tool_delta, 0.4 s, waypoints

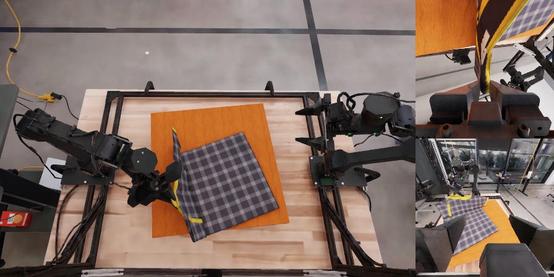R 261 650 330, -94 33 13, 13 0 99, 80. L -111 777 150, 60 66 -45, 80 -47 37, 12. Camera 1024, 0 91 41, 100 0 0

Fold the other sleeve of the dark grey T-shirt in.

R499500500500500501500 L522449520498500509488
